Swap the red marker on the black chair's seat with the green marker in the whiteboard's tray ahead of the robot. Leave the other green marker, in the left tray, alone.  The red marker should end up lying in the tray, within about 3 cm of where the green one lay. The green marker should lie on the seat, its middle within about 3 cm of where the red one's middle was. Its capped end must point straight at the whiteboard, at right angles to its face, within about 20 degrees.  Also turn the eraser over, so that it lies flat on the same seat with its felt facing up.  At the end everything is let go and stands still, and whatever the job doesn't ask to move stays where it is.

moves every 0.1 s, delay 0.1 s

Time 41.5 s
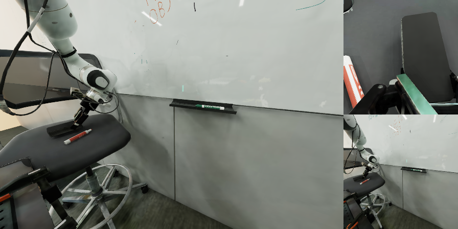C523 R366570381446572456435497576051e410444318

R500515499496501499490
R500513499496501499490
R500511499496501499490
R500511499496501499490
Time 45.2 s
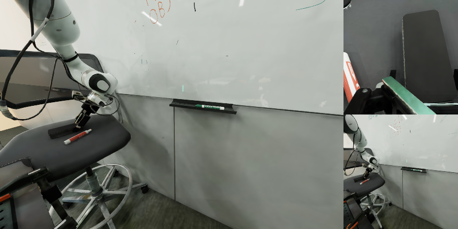C523 R366573381447571455435500576076e410447320

R513457497503498498500
R526462493505496496500
R538470490508494493500
R548478488510491491500
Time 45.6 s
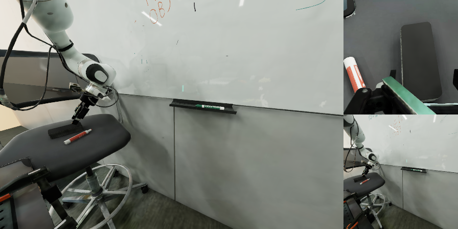C523 R369563382449575457435499576076e409439316

R553484488512490490500
R553486488513489490500
R553486489514489489500
R552486489514489489500
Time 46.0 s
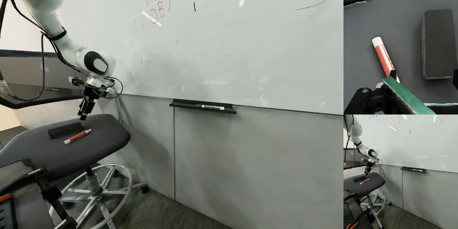C523 R382557380460584463430498571076e410430309

R552485489514489489500
R552484489514489489500
R552484490514488489500
R552484490514488489500
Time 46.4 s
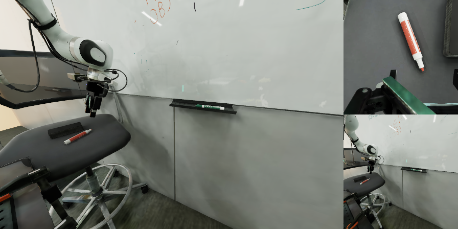C523 R397553379473592473424497565076e409421300

R551484490514488489500
R551485491513488490500
R551485491512487490500
R552485491511486491500
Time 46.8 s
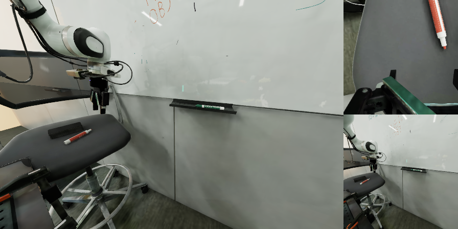C523 R411549377485598484419497558076e409415292

R552485492511485491500
R551485493510484492500
R551485493509483492500
R551485494507482493500
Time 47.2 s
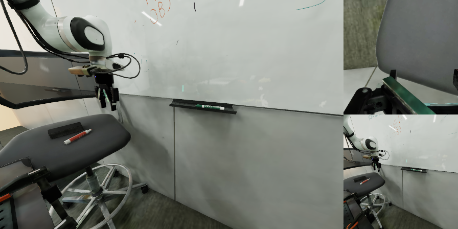C523 R425545376495600494412498548076e410410285

R551486494506481493500
R551486495504479494500
R551487495503478494500
R552487496502477495500
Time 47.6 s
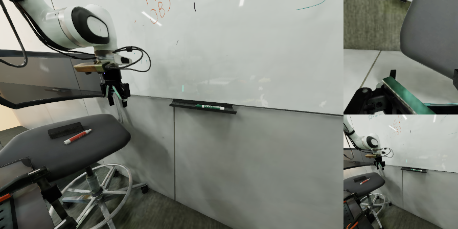C523 R439541374501600500406501534076e411408280

R552488497502477495500
R553488497501476495500
R553488498501476495500
R553487499501475495500
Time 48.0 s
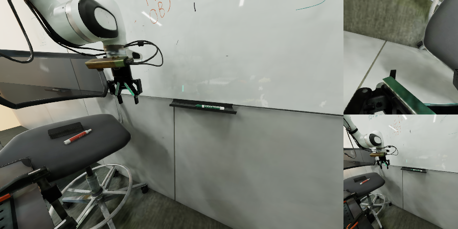C523 R452537371504600503401504515076e413407277

R554487500500476495500
R555486501500476495500
R556487502500476495500
R556487502500475495500
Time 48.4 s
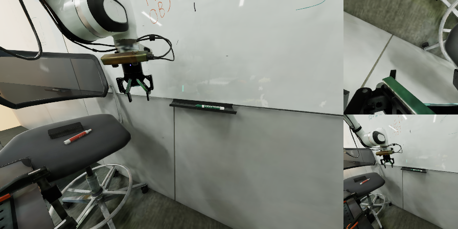C523 R466534369507600506400507495076e415407275

R556488503500475495500
R556489503500476495468
R556490504500476496468
R556491505500476496472
